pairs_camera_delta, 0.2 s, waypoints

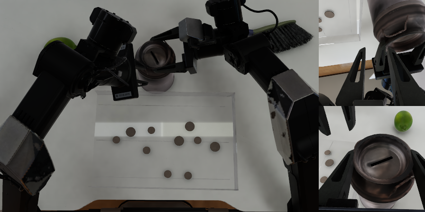R -4 -116 775, -96 16 24, -10 -97 24, 70. L -37 -66 736, 47 0 88, -11 -99 6, 30. Camera 876, -1 -25 -97

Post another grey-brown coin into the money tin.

R: position x=+0 y=+0 z=+0 grip=-11 | L: position x=+2 y=+18 z=-3 rotation rx=+3.1 ry=-4.0 rz=+8.2 grip=+1
